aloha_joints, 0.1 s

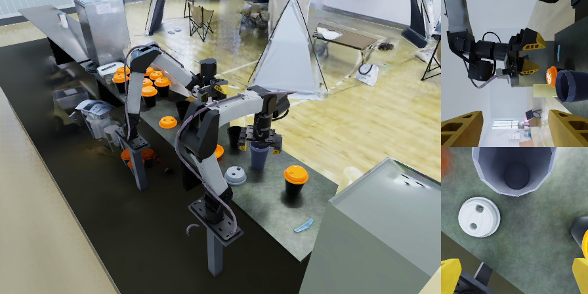R joints 2 73 67 -74 -9 -37, 234 -277 168, 17 17 -97, 64 -77 -2, 93. L joints -27 106 62 46 81 88, 291 -23 243, -31 -95 0, 0 0 -100, 56. Camera -426 -849 852, 51 60 -62, 77 -64 0
[-0.472, 1.853, 1.079, 0.798, 1.420, 1.539, 0.60, 0.030, 1.274, 1.177, -1.299, -0.157, -0.647, 0.99]

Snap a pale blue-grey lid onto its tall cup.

[-0.472, 1.853, 1.079, 0.797, 1.420, 1.537, 0.60, 0.300, 1.152, 0.952, -1.154, -0.117, -0.456, 1.00]
